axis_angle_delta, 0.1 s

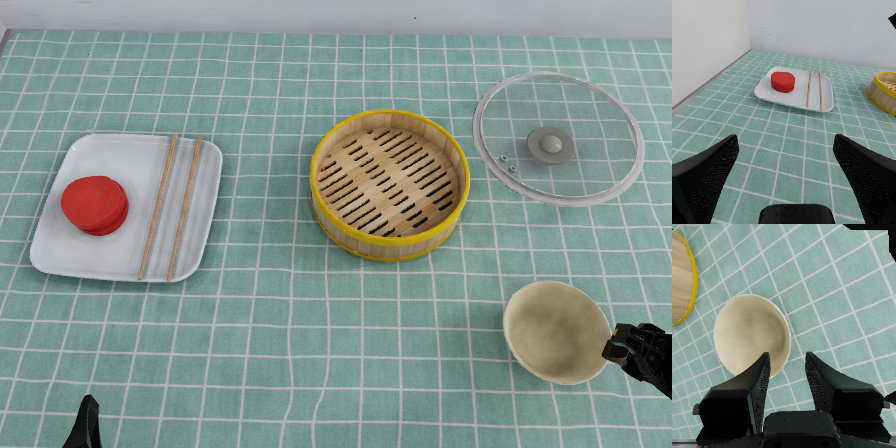R 249 -289 98, 36 17 -92, -37 -88 -31, 37. L 167 330 120, 92 14 -37, 18 -98 9, 100. Camera 86 29 683, 48 1 -88, 2 -100 0

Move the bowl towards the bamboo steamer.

right position: 0.4 0.1 -0.9; rotation: 0.73 0.66 -0.18 0.5; gripper: 3.6
